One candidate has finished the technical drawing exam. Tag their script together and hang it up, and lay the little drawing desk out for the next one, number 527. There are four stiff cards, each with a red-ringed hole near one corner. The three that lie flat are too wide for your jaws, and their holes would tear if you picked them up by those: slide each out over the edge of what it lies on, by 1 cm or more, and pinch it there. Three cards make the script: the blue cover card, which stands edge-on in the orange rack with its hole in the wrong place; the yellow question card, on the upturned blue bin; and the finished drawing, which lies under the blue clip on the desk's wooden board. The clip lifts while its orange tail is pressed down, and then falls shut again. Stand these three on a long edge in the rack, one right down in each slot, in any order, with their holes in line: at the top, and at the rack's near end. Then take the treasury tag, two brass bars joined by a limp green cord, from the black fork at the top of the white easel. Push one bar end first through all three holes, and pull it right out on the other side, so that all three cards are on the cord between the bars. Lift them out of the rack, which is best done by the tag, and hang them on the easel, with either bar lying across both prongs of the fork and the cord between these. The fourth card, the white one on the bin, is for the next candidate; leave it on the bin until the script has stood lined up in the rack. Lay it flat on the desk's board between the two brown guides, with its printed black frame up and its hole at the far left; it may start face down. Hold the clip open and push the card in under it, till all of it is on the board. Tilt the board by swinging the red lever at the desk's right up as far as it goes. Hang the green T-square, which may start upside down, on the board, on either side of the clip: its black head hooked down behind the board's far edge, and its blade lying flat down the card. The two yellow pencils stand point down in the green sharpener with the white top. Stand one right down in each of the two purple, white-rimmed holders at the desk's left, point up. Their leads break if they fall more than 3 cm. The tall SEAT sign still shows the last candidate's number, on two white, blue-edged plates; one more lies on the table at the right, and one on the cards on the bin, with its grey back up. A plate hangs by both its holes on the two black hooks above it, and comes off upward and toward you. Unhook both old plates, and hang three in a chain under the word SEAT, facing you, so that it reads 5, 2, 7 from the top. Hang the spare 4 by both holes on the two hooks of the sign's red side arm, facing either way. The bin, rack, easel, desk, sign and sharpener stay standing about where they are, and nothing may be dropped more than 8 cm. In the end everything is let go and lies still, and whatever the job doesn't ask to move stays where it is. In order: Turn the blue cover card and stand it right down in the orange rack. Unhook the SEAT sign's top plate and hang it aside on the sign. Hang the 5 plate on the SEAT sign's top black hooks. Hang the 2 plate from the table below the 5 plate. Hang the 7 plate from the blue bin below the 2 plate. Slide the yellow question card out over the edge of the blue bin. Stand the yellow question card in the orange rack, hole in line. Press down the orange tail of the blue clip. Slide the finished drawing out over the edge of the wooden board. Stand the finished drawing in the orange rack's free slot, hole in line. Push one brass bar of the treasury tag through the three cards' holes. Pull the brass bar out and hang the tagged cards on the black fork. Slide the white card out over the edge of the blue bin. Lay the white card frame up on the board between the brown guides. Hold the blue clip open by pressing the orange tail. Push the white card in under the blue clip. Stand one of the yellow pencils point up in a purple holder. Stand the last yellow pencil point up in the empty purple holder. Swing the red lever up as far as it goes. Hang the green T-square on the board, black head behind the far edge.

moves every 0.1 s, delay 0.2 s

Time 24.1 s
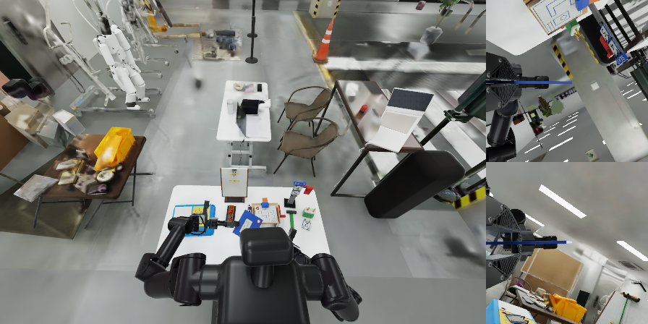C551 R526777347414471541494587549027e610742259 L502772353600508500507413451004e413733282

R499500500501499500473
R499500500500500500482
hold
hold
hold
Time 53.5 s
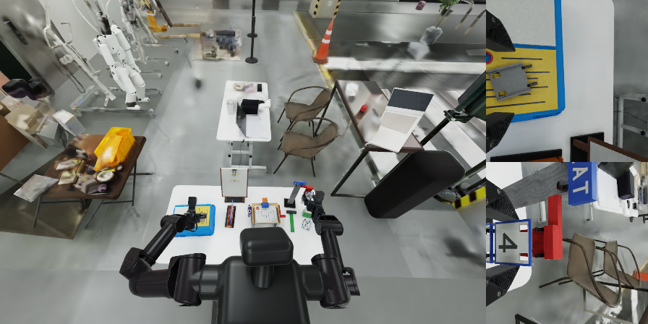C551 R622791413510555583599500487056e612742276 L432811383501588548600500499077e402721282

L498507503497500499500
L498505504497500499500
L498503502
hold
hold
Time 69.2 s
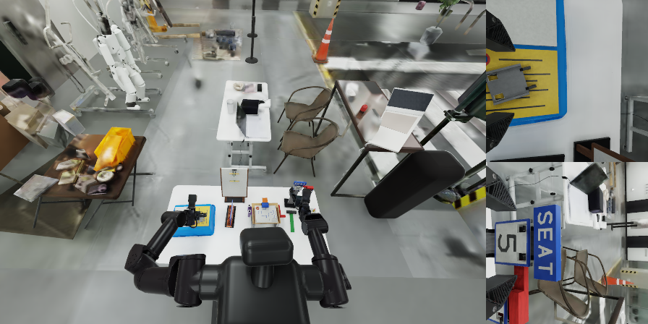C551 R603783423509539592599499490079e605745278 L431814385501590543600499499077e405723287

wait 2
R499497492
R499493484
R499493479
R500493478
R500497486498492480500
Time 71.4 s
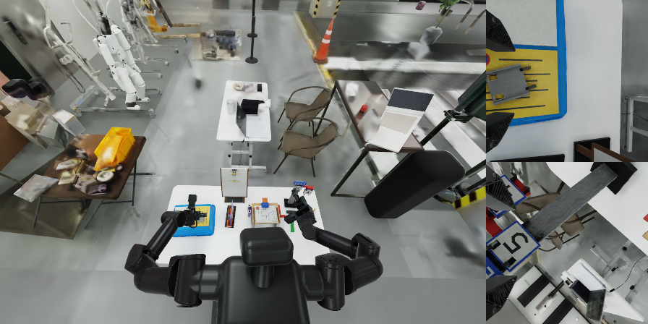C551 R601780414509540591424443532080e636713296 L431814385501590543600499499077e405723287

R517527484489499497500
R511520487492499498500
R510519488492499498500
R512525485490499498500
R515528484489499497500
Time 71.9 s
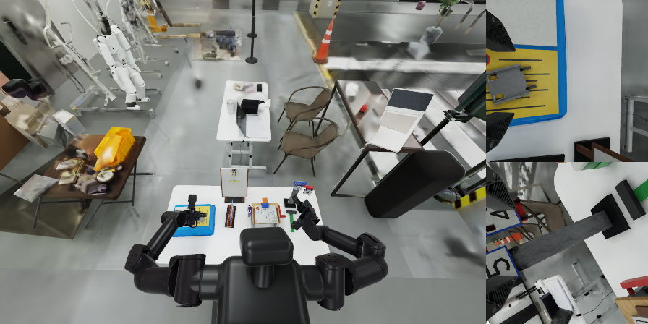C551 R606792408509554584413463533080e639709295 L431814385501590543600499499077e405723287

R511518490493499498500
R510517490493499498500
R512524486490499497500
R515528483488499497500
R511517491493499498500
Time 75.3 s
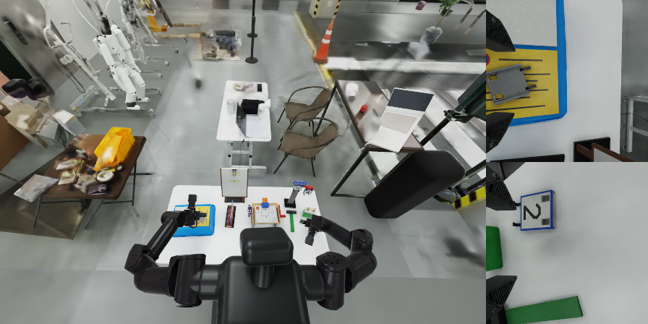C551 R627839379515593535408500538080e633714302 L431814385501590543600499499077e405723287

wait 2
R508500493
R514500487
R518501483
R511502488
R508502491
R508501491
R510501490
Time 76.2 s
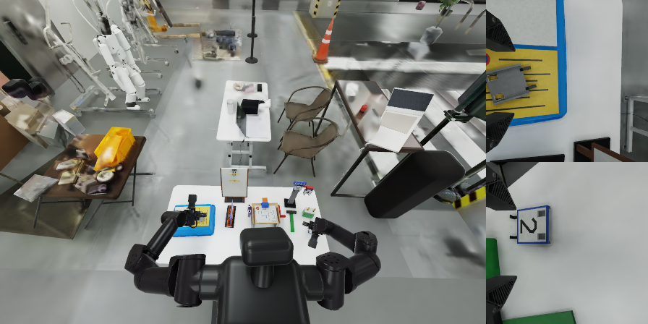C551 R631838375514592535407500538080e635713299 L431814385501590543600499499077e405723287

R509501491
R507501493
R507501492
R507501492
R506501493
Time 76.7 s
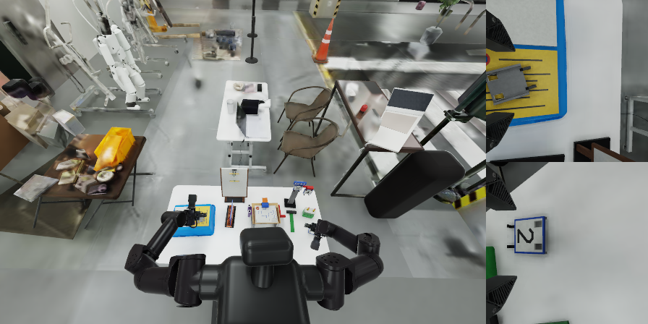C551 R634839372514592535407500538080e637712297 L431814385501590543600499499077e405723287

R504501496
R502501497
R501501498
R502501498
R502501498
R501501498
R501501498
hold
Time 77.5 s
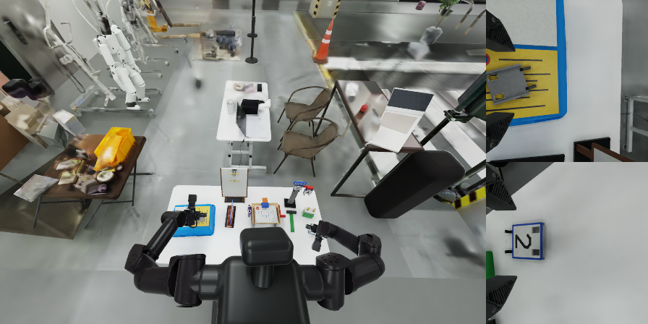C551 R635839370514592535407500538080e637711297 L431814385501590543600499499077e405723287

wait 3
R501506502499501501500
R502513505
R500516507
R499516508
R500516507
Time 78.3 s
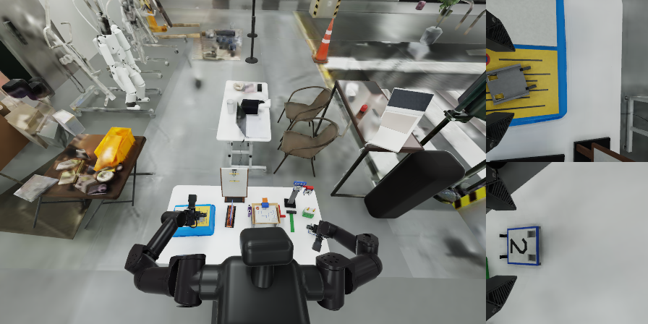C551 R637842370514593534408500539080e635714298 L431814385501590543600499499077e405723287

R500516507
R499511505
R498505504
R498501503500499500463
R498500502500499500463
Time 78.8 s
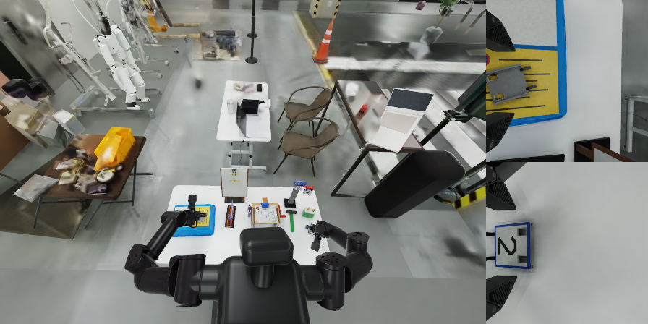C551 R638849372514593534408500539080e629719302 L431814385501590543600499499077e405723287

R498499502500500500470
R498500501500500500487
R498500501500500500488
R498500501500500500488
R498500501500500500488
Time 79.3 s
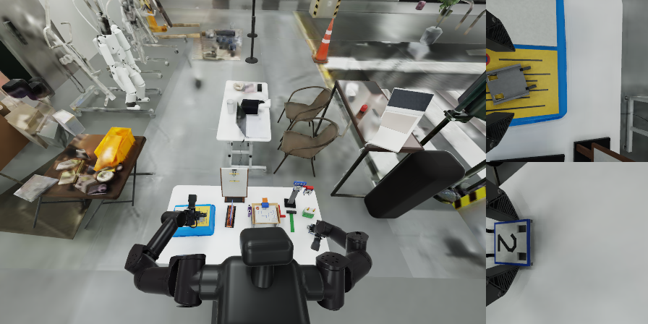C551 R638849373515593534408500538056e630719302 L431814385501590543600499499077e405723287

R498485501
R498470501501500501490
R502473504
R498476510505503501490
R487475515507504503490
R484473516508504504490
R485475516509505503490
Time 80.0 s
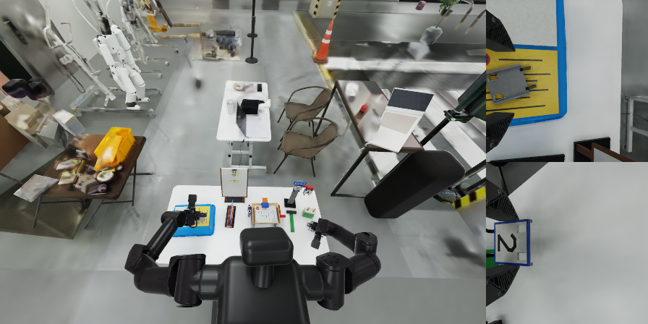C551 R635839376513592538408497540056e635713299 L431814385501590543600499499077e405723287

R482477517510506504490
R480478517510505505490
R489486510506503503490
R489486511506504502490
R486481516508505503490
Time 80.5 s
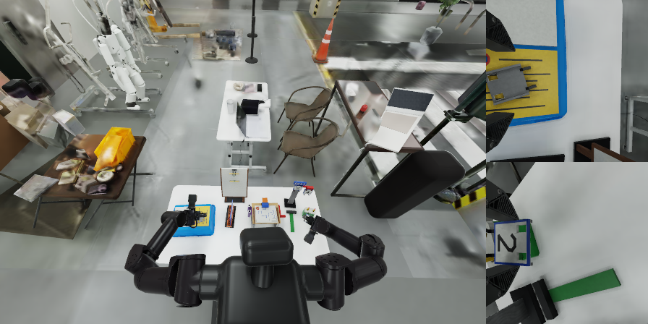C551 R626827385511585552413484546056e639710295 L431814385501590543600499499077e405723287

R479477519510505505490
R488486511506504503490
R496496501503519515490
R501500499504536528490
R500501498505542532490e495520482
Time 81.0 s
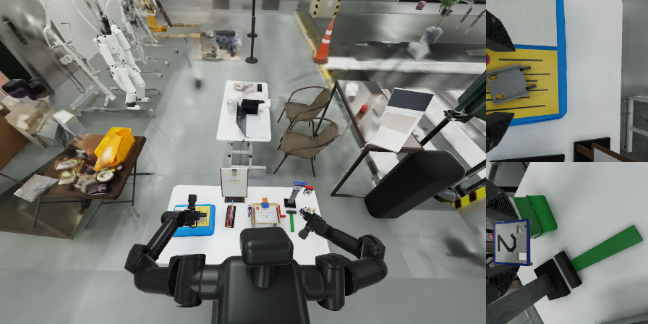C551 R620818393511579561421470553056e638711293 L431814385501590543600499499077e405723287

R498504495504542532490e493522481
R498505494504543533490
R499504495505542533490
R499501498505542533490
R500501497504543533490
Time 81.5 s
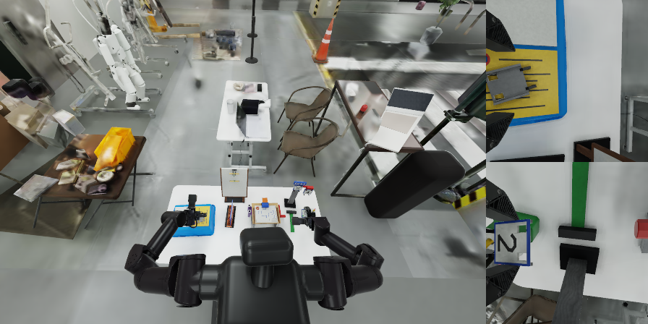C551 R620818393512579561504439579056e635720287 L431814385501590543600499499077e405723287

R500501498505543533490
R500502497505543534490
R501503496505543534490
R503502497505544533490
R493493505506528523490e460528486
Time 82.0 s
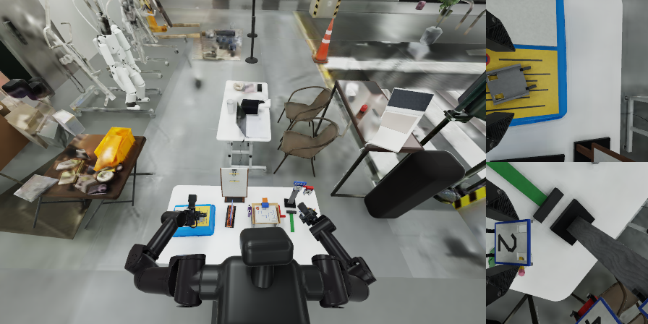C551 R619818393511578561585460535056e625733279 L431814385501590543600499499077e405723287

R484483514509511512490e473517492
R478477520510504508490
R487486512506503504490
R487484513506503504490
R482479518509504505490
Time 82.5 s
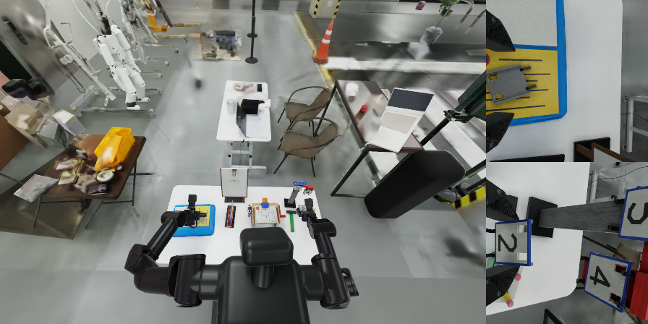C551 R614812398510573568599486501056e610744274 L431814385501590543600499499077e405723287

R479475521511504507490
R485484513507502505490
R490487512505502503490
R490487514505502503490
R489486515506502504490
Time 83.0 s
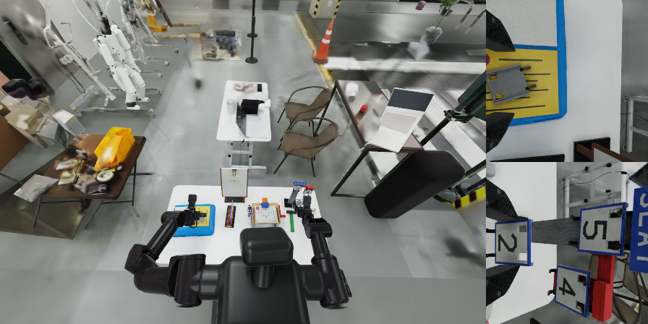C551 R606804406508564576600494494056e604746274 L431814385501590543600499499077e405723287

R492489512505502503490
R494492509503502502490
R496493507e503499504
R498496508e506497506
R501498508
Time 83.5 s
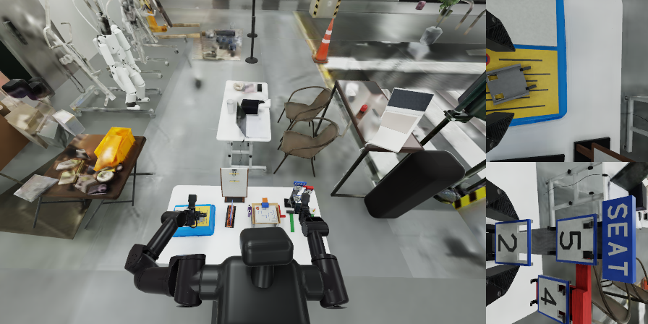C551 R602799411508559581600500490056e600748276 L431814385501590543600499499077e405723287

R502498509
R501497509501500500490
R501497509
R501498507
R501499504
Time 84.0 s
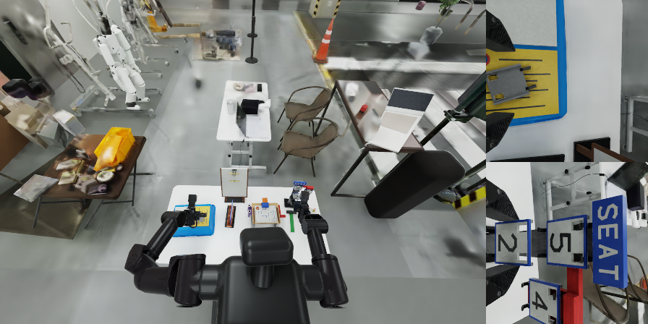C551 R602798415508558581600500490056e601747279 L431814385501590543600499499077e405723287

R501499502
hold
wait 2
R500498503
R500497505
R500498507
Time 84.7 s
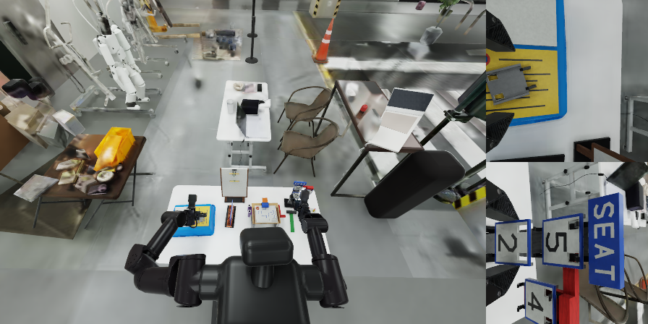C551 R602798416508558581600500490056e601747280 L431814385501590543600499499077e405723287

R500500507
R500500507502501500490
R500499507
R499502505504500500490e504499500
R500501506507500499490e505499498
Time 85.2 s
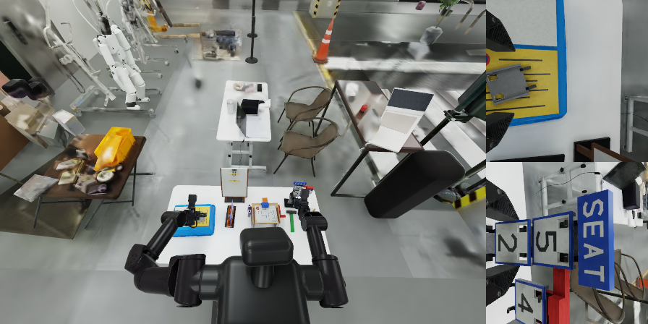C551 R603797419509556582599500490056e601747282 L431814385501590543600499499077e405723287

R502505503506500499490
R502508501506500499490
R502507501506500499490
R500508499506500500490
R499506499503500500490
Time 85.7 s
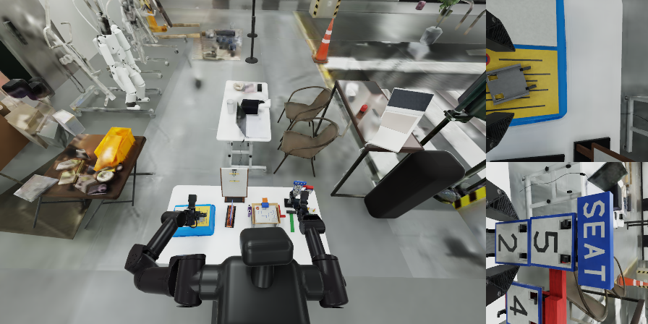C551 R603797423510546588599499490056e601747282 L431814385501590543600499499077e405723287

R499506498
R500502499
hold
hold
hold
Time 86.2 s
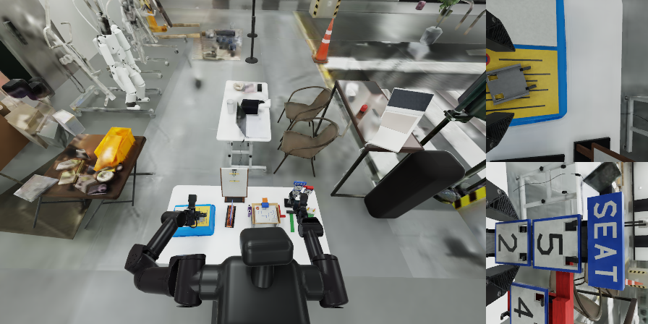C551 R603799423510542590599499490056e599747281 L431814385501590543600499499077e405723287

hold
hold
R500500500500500500526
R500500500500500500526
R500500500500500500521
R500500500500500500509
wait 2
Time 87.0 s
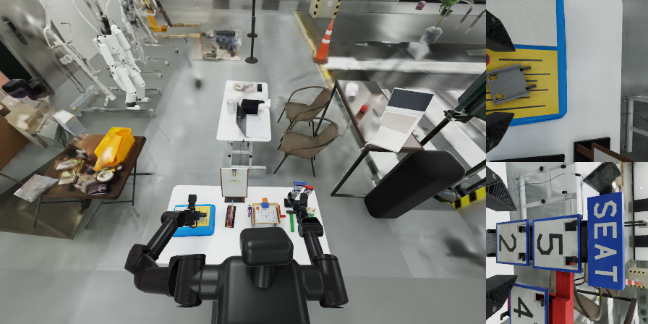C551 R603799423510542590599499490080e599747281 L431814385501590543600499499077e405723287

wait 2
R499496492 L500508502500493500500
R499493484 L500516504500487500500
R500493479 L503521503500485499500
R501494478 L503522502500485499500
R501496486 L502521503500487499500
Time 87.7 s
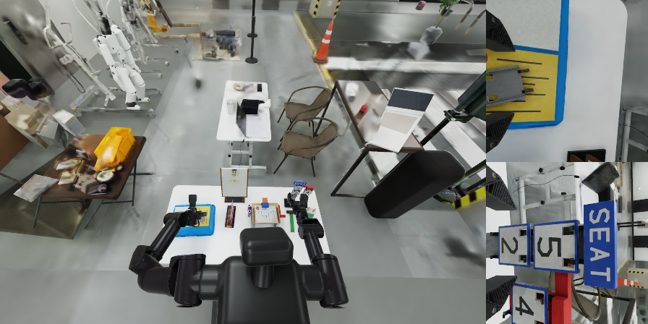C551 R602796419509542590599500490080e600747278 L431818387495590543599500511077e408727287

R501500494 L502521504499489499500
R501501498 L499517505500494500500
Re507498500 L499514508
Re507497500 L498509505
L500504503
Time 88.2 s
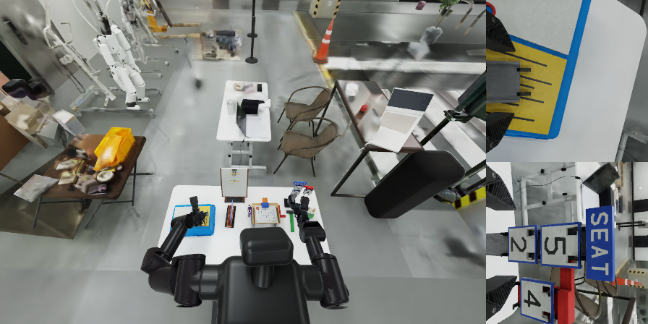C551 R602795415510542590599500490080e601747273 L431827389488590542596499528077e416734289

L500501502500500500466
L500501501500500500466
L500500500500500500472
L500500500500500500488
L500500500500500500488
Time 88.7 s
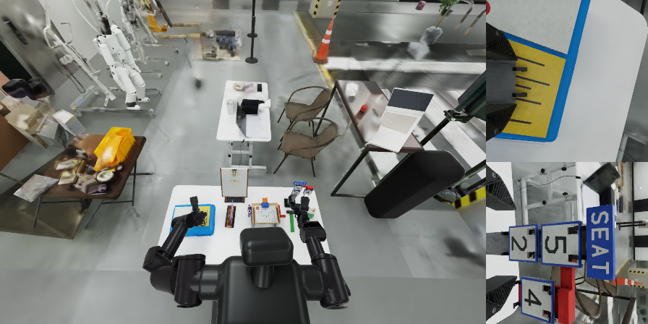C551 R602795415509542590599499490080e603747273 L430829390488590542596499528056e417734290

L500500500500500500488
R491495489504495497500 L501486499
R482490478507490495500 L503472499
R482497475505490495500 L501471501
R484498476504491495500 L512478498498501496490
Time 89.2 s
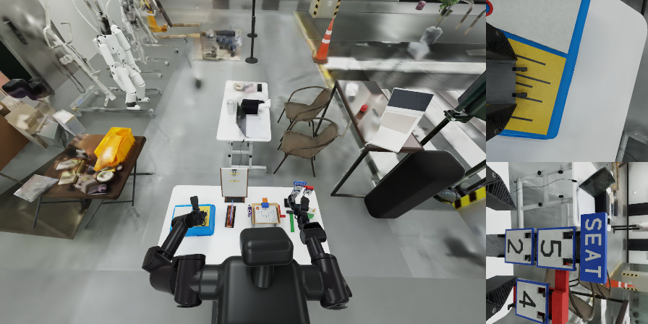C551 R600792413507538592600497494080e604746270 L431826389488590541596499528056e417734290

R482494476506490494500 L524481493496502492490
R482494475506490494500 L527480496497502492490
R482496475505491495500 L527481496498501492490
R482494476506490495500 L531483495497502492490
R481494475506490495500 L533484494497502491490
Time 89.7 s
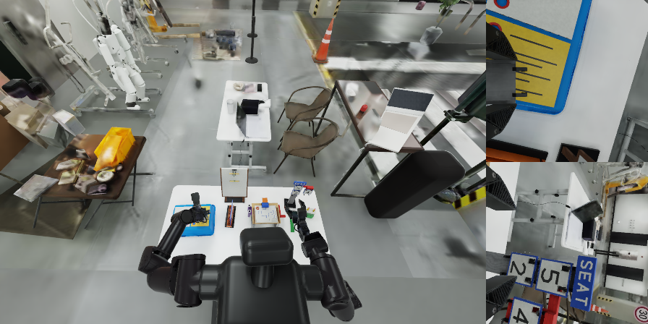C551 R590788402494528596599487510080e609743260 L441815387498593537596491527056e414732289

R482495475506490494500 L533484494497502491490
R481494475506490494500 L532483495497502491490
R482494475505490494500 L533484495496502491490e509506504
R482495475505490495500 L533484495497502491490e510507504
R481493475506490495500 L534483495497502490490
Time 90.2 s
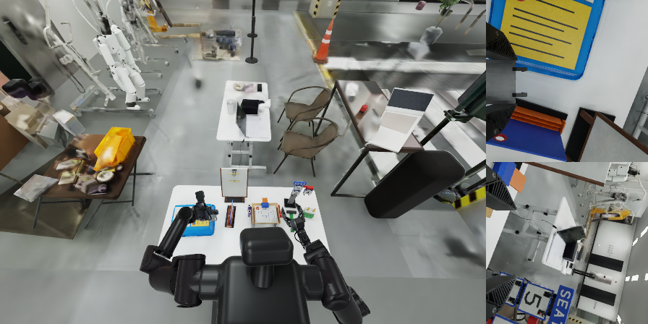C551 R581783391479517596594475524080e613740253 L457808382514595529594478525056e416733290

R482494475506490494500 L533484494496502490490
R482494476508491494500 L533484495497502491490
R483494476509493495500 L533485494497502491490
R482495476509493496500 L534485493496502491490
R482494476509493496500 L533484493496502491490
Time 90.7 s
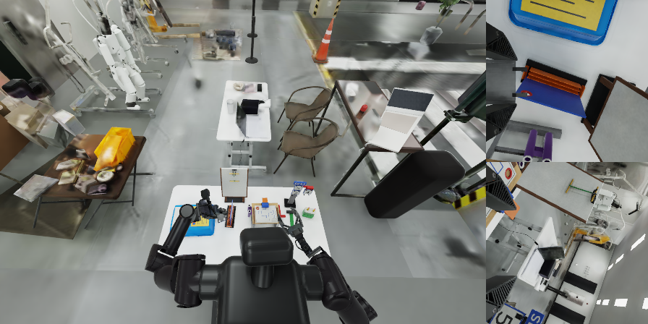C551 R571778380465507593585461535080e617736249 L474800378531593522590464524056e420736292

R483494477509494495500 L534484494496502491490
R483493477509493495500 L533485494496502491490
R483493477509493496500 L534484494496502491490
R483493477509493496500e496501496 L533485493496502491490
R482493477509493496500e495502496 L534485493496502491490e502498509
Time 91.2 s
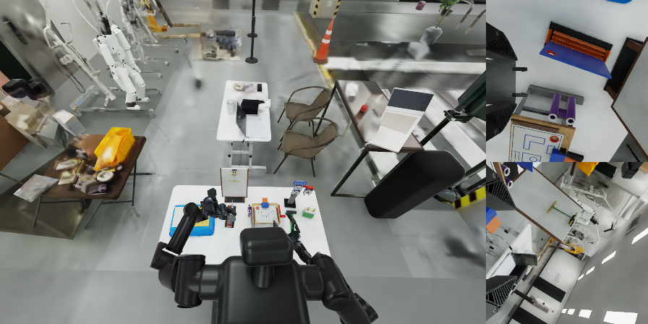C551 R561774369453495588577448537080e617735247 L491792373546588513585452524056e424738295

R484492478510494496500 L533485493495502491490e501496510
R484492478510494496500 L532485493495503492490
R484492479510494496500 L532485494496503492490
R483491479510494496500 L534485493496503492490
R483491479510494496500 L533485493495502491490
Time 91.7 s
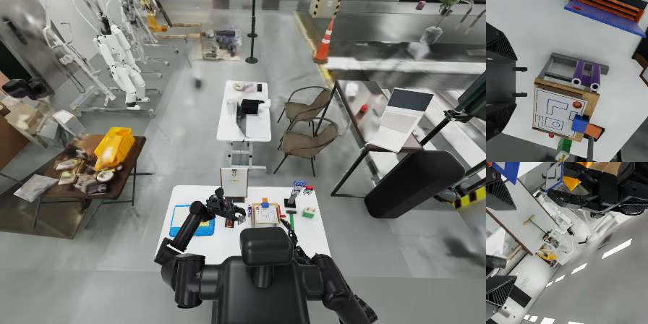C551 R551769357442484580567435536080e616736246 L508785369560580503577442526056e427738299

R483490478510494496500 L534485493495502491490e505498510
R490494487505496498500 L533485493495502491490e504497510
R497497496 L531485492496503492490
L530486493496502492490
L521491496497501495490
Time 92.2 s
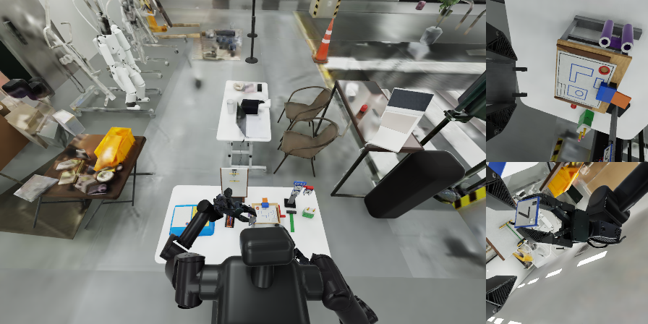C551 R544766348434478571559426532080e616735246 L526776364572569493568432528056e432739303

L517492497497501496490
L516492497497501496490e503498506
L516493497498501496490e502498506
L511495498499501497490
L509496498499501497490
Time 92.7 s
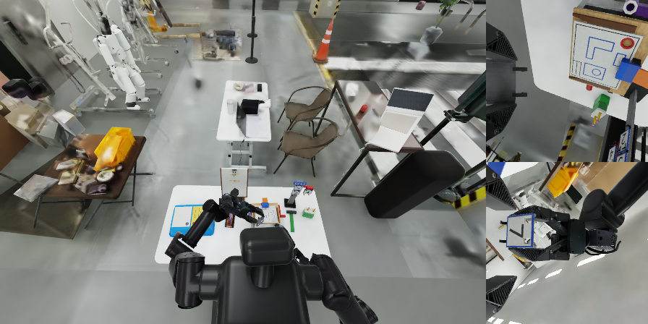C551 R544766348434478571559426532080e616735246 L535772361577562488563428531056e436739305

L509495498
L508496498499500498490
L507496499498500498490
L507496498498501498490
L507497499
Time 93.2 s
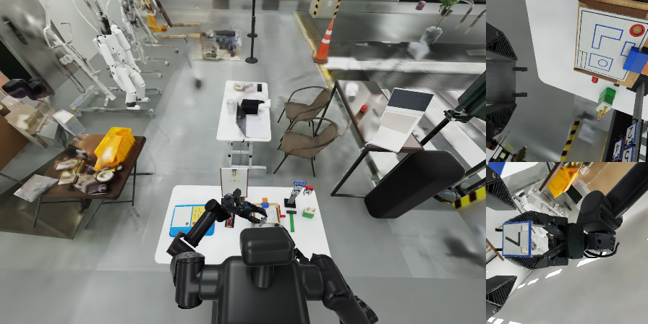C551 R544766348434478571559426532080e616735246 L540770360580559486560426532056e438740306

L504498499
hold
hold
hold
R495498506
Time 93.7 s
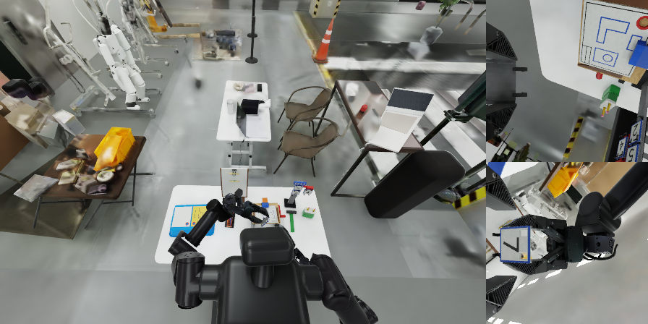C551 R544766348434478571559426532080e616736246 L541769360580558485559426532056e439740306

R491497511
R491495512
R492495510
R493496508
R494496507
R494496507
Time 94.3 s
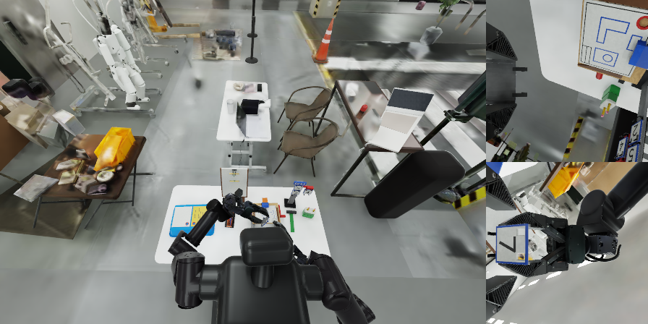C551 R541765352433478571559426533080e614737248 L541769360580558485559426532056e439740306

R494496507
R495497506
R496497504
R497498503
R498498502500500501463
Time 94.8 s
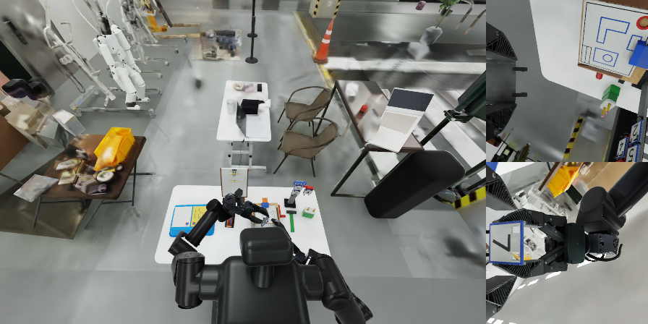C551 R539764355433478571559426533080e613738249 L541769360580558485559426532056e439740306

R499499502500501501463
R499500501501501501470
R499500501501500501487
R500499501500500500489
R500499501500500500489
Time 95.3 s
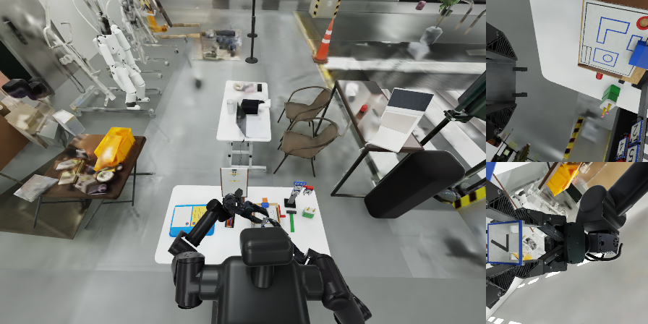C551 R538763355434477571560427532055e613739249 L541769359580558485560426532056e439740306

R500499500500500500489
hold
hold
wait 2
L500500500500500499519
L500500500500500499519
